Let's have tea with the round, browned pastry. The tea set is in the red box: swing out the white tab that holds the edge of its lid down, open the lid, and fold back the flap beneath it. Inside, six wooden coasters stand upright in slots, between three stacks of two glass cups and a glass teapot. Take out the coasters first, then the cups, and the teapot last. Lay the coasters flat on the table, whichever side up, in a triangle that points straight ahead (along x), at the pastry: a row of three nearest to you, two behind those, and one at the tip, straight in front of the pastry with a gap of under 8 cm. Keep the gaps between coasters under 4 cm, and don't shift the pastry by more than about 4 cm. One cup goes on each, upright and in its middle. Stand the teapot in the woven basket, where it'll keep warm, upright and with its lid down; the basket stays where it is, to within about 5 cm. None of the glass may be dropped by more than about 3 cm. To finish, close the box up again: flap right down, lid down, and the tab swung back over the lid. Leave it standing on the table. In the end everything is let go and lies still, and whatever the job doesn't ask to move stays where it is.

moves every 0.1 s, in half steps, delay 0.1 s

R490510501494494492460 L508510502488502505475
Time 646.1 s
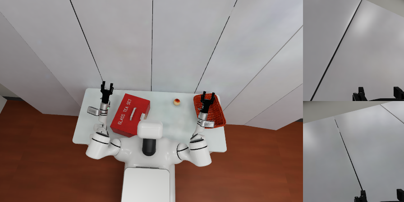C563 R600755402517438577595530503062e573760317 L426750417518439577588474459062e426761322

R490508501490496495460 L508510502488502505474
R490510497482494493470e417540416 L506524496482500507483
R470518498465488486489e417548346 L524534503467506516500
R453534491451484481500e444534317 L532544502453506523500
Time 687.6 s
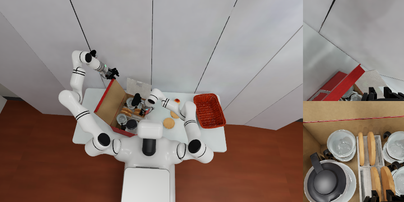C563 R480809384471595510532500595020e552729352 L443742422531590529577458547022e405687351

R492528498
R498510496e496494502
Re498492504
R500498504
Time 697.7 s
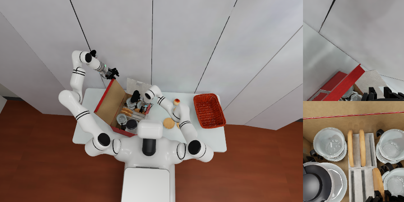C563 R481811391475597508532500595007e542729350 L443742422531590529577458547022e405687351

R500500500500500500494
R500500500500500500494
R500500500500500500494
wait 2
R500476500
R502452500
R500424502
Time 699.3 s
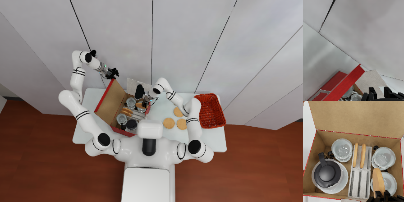C563 R488781390466593514514490599007e559723353 L443742422531590529577458547022e405687351

R612524500529456520494
R602548494527464519494
R586558489525470517494
R555552485517478513494
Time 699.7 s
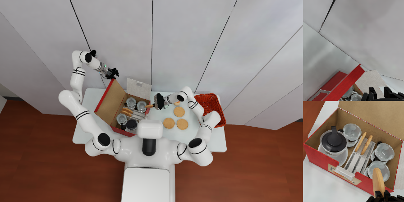C563 R507786389449584520485468594007e585736341 L443742422531590529577458547022e405687351

R539540488510488507494
R523530487510490507494
R521532485512488505494
R530550470520482507494
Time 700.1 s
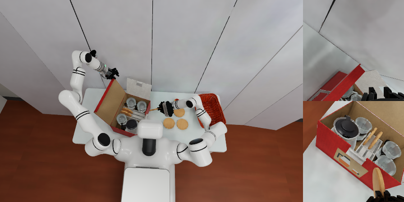C563 R515795386441578522474457586007e594744324 L443742422531590529577458547022e405687351

R538566456529476510494
R546580427535476512494
R545578409541476512494
R538568388542480508494
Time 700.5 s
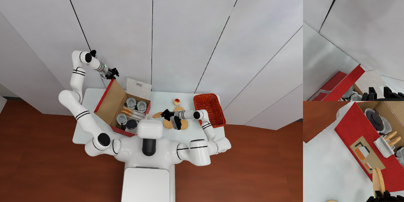C563 R522807376432568527461435566007e597750304 L443742422531590529577458547022e405687351

R534554382544484506494
R520536393540488502494
R517528409534492500494
R507524440524494501494
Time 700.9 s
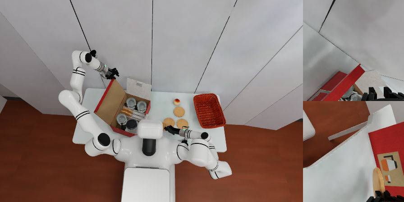C563 R528817355427557538454418534007e593752275 L443742422531590529577458547022e405687351

R504532464510500501494
R499534488
R498540496
R496522502
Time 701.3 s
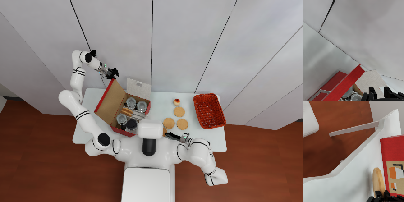C563 R529825347426554541453416526007e586753268 L443742422531590529577458547022e405687351

R496502504
hold
hold
R502514500502500500522
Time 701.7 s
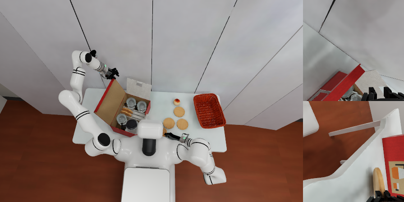C563 R528826348426553541454415526007e585754269 L443742422531590529577458547022e405687351

R502528500502500500522
R508524496500500502517
R514512493
R531496484
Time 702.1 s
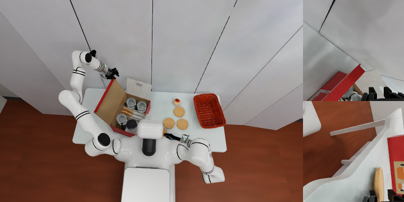C563 R530830347426553541454415525027e585755270 L443742422531590529577458547022e405687351

R541482478
R539470482498502500500
R528462490496504500500
R520472507490514505500
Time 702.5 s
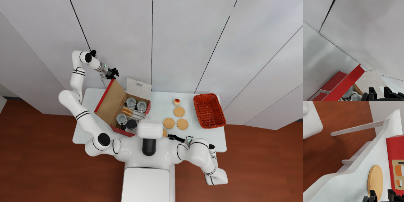C563 R537826344426553542455415527027e587753267 L443742422531590529577458547022e405687351

R521490519484524507500
R524498541479538511500
R531498556473546514500
R536498568471550516500
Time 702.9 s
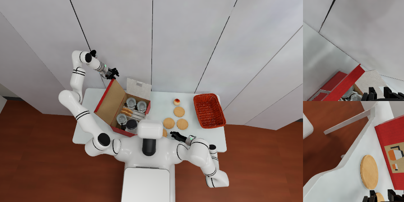C563 R542824351434555551472419551027e587751265 L443742422531590529577458547022e405687351

R538498574471552516500
R538498578469552516500
R538498578471550514500
R542500580471548512500
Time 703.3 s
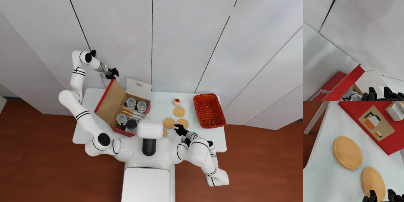C563 R551824366449561560508433574027e589752269 L443742422531590529577458547022e405687351

R540502580471548514500
R541500582473548512500e503520556
R538500580473550512500
R530500574473550512500
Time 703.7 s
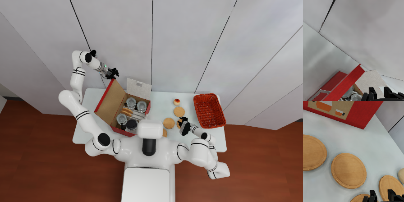C563 R560825382465571562546455577027e590755279 L443742422531590529577458547022e405687351

R524502569471548512500
R520500565471548512500
R519500563469550512500
R519500559469550512500
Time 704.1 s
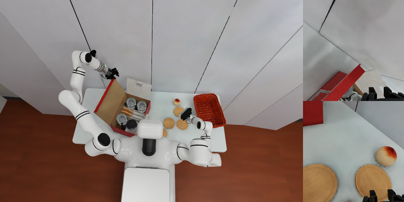C563 R568827394482582554577478560027e585759297 L443742422531590529577458547022e405687351

R519500559468550510500e494482616
R519502553470546510500e500470612
R529498552474544507500
R524500539478536507500
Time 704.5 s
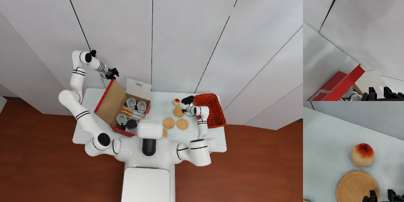C563 R572828403491591541594494534027e582757315 L443742422531590529577458547022e405687351

R514498529484526507500
R507498516492512504500
R500496508
hold
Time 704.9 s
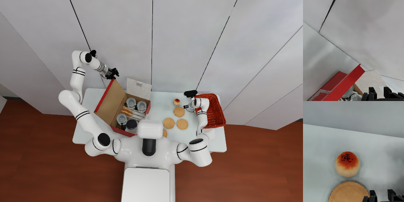C563 R575828407493594534598500519027e581752327 L443742422531590529577458547022e405687351

hold
hold
R500516502500500500473
R500532500500500498473
